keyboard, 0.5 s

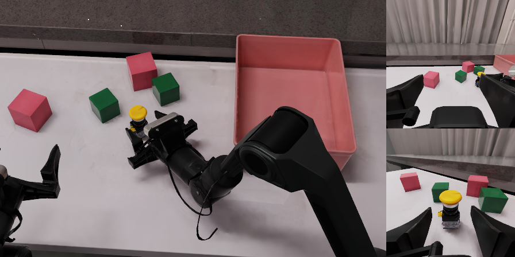R -102 805 618, -61 16 78, 79 0 61, 67. L -286 675 461, 11 10 99, 99 1 -11, 100. Camera 856, 0 80 60, 100 0 0

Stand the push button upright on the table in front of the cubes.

R> d16 r59 s22 k3 l2
